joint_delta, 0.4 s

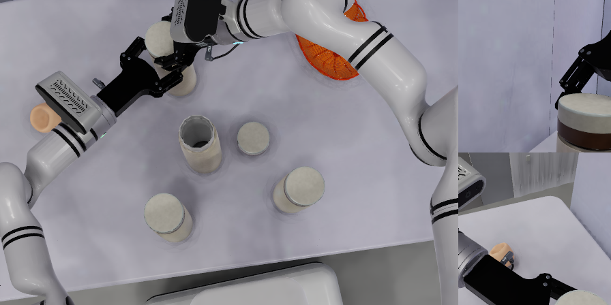R joints 71 95 -114 -45 -88 -61 135, 495 31 217, 22 60 -77, 94 -35 0, 59. L joints -31 -122 62 45 90 63 -78, 492 36 167, 56 -80 -21, -81 -58 3, 61. Camera 150 3 1214, 15 -3 -99, -20 -98 0

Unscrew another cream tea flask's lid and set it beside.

R533469513500514460521494 L500500500500499501500459
